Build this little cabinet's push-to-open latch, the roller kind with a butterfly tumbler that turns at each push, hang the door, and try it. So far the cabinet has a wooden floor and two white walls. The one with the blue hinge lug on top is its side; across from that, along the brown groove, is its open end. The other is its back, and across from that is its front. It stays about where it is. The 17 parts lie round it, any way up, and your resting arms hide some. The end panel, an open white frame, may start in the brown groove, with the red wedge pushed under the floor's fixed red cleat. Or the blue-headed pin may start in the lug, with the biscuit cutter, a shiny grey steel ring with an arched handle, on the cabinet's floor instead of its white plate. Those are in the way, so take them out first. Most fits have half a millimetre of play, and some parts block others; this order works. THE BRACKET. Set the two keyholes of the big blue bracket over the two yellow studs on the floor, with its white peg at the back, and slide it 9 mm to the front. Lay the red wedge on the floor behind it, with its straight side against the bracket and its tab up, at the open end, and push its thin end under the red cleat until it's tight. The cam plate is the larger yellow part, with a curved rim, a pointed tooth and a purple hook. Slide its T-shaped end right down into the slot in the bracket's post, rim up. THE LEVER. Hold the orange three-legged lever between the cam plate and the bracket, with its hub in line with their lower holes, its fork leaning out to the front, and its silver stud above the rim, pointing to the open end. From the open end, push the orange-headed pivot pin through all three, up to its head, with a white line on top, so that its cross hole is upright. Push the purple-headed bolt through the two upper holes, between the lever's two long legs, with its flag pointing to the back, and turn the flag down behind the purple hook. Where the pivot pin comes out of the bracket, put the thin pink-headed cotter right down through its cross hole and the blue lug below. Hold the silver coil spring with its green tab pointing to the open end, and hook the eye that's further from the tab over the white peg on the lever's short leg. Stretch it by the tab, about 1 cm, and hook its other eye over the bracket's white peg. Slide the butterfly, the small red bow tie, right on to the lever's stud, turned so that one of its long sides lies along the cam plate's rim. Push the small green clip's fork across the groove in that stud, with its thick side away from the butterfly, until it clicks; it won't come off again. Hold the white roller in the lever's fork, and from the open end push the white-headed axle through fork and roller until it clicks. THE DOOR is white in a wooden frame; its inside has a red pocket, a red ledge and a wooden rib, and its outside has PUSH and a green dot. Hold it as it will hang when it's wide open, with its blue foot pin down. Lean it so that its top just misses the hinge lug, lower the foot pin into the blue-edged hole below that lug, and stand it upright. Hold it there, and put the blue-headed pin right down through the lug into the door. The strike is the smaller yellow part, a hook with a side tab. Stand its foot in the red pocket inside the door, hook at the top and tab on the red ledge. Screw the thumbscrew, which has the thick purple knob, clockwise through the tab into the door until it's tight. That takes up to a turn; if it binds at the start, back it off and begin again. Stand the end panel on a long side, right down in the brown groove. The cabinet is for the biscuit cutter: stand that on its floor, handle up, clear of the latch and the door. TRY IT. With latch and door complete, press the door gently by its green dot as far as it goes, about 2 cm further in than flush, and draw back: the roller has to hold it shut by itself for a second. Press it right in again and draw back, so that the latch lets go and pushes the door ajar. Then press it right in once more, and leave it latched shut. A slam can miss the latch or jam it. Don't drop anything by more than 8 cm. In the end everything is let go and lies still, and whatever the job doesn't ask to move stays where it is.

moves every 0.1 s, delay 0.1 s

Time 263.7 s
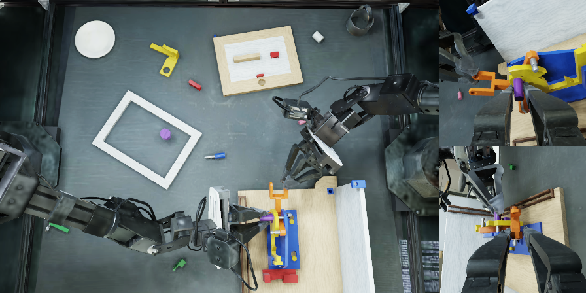C578 R534682271434543438499582558013 L526685256595528515501546411010

L505490496524500497492
L505490495524500498492
L505490495524500498492
L506490495525500498492
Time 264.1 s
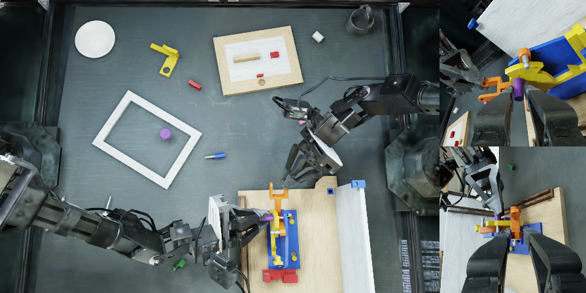C578 R534682271434543438499582558013 L526685256595522523500572431010

L506490495525501497492
L506490495515501497491
L505491495506501497491
L506491495
